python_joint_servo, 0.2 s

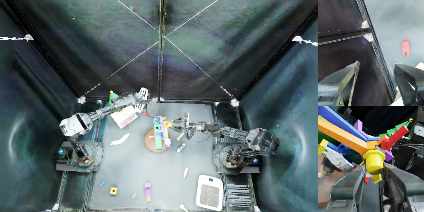R joints -38 -9 52 -48 -45 -11, 158 -70 227, 9 98 -16, 72 5 69, 25. L joints 38 10 5 8 42 57, 339 80 192, 40 -38 -83, -80 29 -52, 46. Camera -217 19 1256, 44 -1 -90, 1 -100 2
right.servo_j([-0.655, -0.163, 0.916, -0.846, -0.781, -0.194])
right.gripper.move(0.025)
left.servo_j([0.666, 0.171, 0.081, 0.141, 0.736, 0.987])
left.gripper.move(0.046)

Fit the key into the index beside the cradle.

right.gripper.move(0.000)
left.servo_j([0.685, 0.392, -0.141, 0.065, 1.034, 0.944])
